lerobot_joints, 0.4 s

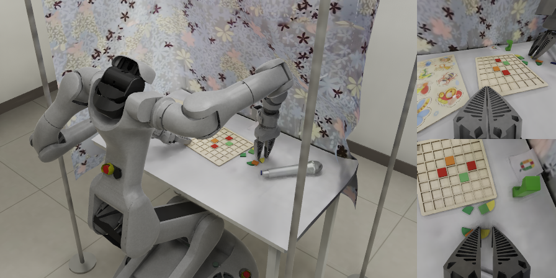R joints 33 -20 -133 -75 80 -44 30, 565 -110 17, 5 12 -99, 93 -37 0, 31. L joints 106 27 -7 -142 -26 52 -1, 451 194 19, 75 -25 -61, -32 -95 0, 0. Camera -855 -990 1234, 64 52 -56, 63 -77 0
{"right_j1.pos": 33.3, "right_j2.pos": -19.7, "right_j3.pos": -132.5, "right_j4.pos": -75.4, "right_j5.pos": 79.8, "right_j6.pos": -44.0, "right_j7.pos": 29.6, "right_grip.pos": 26, "left_j1.pos": 105.7, "left_j2.pos": 26.9, "left_j3.pos": -6.8, "left_j4.pos": -142.5, "left_j5.pos": -25.9, "left_j6.pos": 52.0, "left_j7.pos": -0.9, "left_grip.pos": 0}

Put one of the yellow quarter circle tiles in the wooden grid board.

{"right_j1.pos": 33.0, "right_j2.pos": -19.7, "right_j3.pos": -132.3, "right_j4.pos": -75.5, "right_j5.pos": 79.9, "right_j6.pos": -43.6, "right_j7.pos": 29.4, "right_grip.pos": 27, "left_j1.pos": 105.7, "left_j2.pos": 26.9, "left_j3.pos": -6.8, "left_j4.pos": -142.5, "left_j5.pos": -25.9, "left_j6.pos": 52.0, "left_j7.pos": -0.9, "left_grip.pos": 0}
